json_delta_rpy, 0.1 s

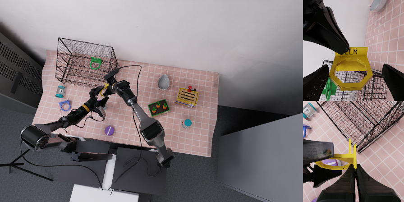R 347 79 205, 23 47 -85, 76 -64 -15, 4. L 320 121 177, 84 -50 -22, -34 -16 -93, 90. Camera -6 -209 1212, 29 4 -96, 14 -99 1

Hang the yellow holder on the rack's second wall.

{"right": {"grip": 0.00}, "left": {"position": {"x": -0.3, "y": 0.1, "z": -0.1}}}
